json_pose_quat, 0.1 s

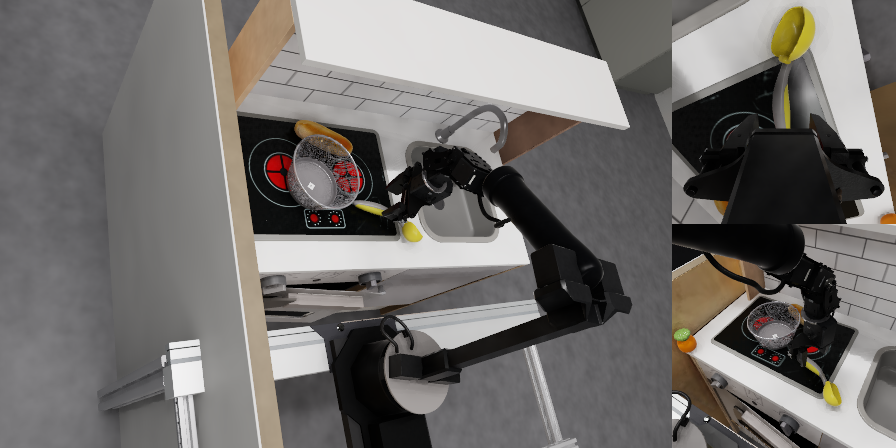R 266 -65 59, 2 1 -100, -91 41 -1, 45. Camera 1 500 697, 28 -55 -79, -19 -84 52
{"arm": {"position": [0.266, -0.065, 0.059], "rotation": [0.011, -0.542, 0.841, 0.000], "gripper": 0.045}}

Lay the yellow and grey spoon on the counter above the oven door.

{"arm": {"position": [0.266, -0.068, 0.058], "rotation": [0.008, -0.536, 0.844, -0.002]}}
